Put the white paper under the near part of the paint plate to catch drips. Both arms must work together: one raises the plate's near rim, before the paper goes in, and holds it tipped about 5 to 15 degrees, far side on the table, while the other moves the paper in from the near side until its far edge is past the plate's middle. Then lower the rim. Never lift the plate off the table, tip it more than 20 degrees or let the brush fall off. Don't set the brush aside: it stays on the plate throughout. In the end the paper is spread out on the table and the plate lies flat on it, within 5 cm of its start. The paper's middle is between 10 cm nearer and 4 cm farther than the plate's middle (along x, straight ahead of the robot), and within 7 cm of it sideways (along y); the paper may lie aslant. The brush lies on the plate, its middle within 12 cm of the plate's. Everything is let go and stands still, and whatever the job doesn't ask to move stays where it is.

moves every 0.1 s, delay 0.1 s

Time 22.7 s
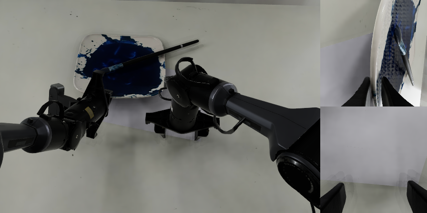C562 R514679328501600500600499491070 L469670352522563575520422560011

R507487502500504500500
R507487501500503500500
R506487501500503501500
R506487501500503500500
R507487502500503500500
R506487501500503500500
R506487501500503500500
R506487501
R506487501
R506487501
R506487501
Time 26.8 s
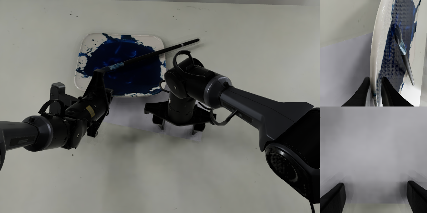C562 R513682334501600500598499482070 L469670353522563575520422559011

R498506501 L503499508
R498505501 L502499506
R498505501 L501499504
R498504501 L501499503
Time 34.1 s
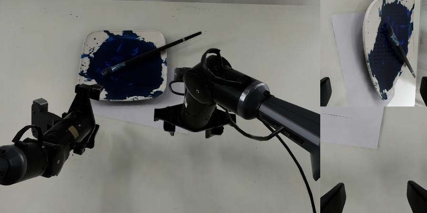C562 R518663322497600503600503494070 L464663339522559577520419556098

R502499498 L504476501508500497500
R502500498 L504479502507500497500
R502500498 L505480504507500496500
R502500498 L505481505507500496500
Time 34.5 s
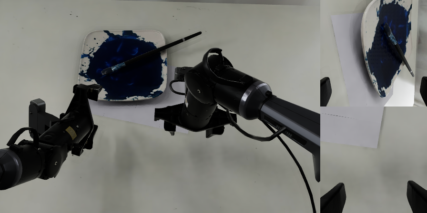C562 R518662322497600503600503494070 L464661338522559578520419556098

R502500498 L505481506508500496500
R502500499 L505480506508500496500
L505480506508500497500
L505480506508500497500
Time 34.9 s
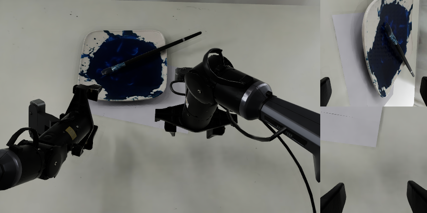C562 R518662322498600503600503494070 L464661338522559577519420556098

L505480506508500497500
L505480506508500496500
L505480506508500496500
L505481506508500496500
L505481506508500496500
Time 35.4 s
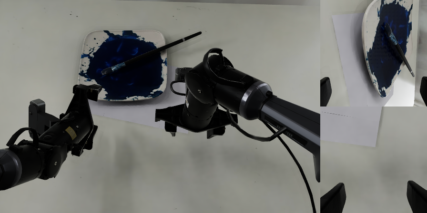C562 R518662322498600503600502494070 L464661338522559577520420556098

L505480506508500496500
L500500500500500500500
hold
L501497501
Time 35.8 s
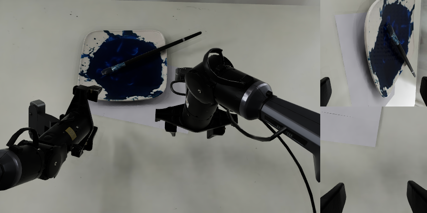C562 R518662322498600503600502494070 L464662337522561576520421558098

L502491505504500499500
L503489506506500498500
L503488506506500498500
L503487507506500498500
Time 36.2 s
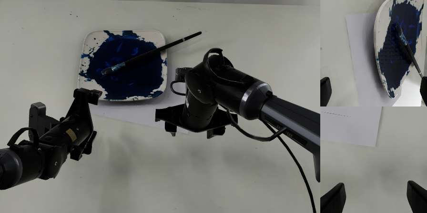C562 R518662322498600503600502494070 L463664336521564574521423560098

L503487507507500498500
L503487507507500498500
L503486507507500498500
L504486507507500498500
L504486507507500498500
L504486507507500498500
L504486507507500497500
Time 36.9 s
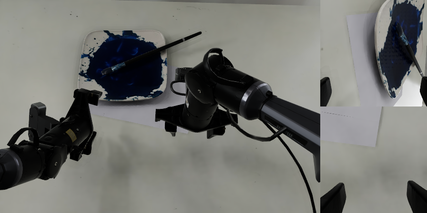C562 R518662322498600503600502494070 L463664336521564574522423560098

L504486507507500497500
L504486507507500497500
L504486508507500497500
L504486508507500497500
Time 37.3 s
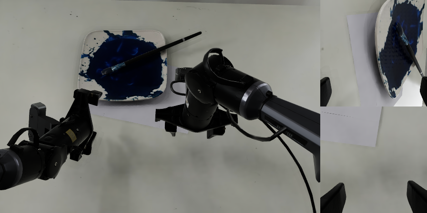C562 R518662322498600503600502494070 L463664336521564574522423561098

L503486508507499497500
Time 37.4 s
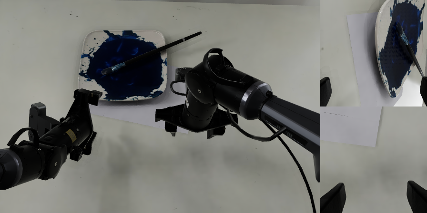C562 R518662322498600503600502494070 L463664336521564574522423561098

done
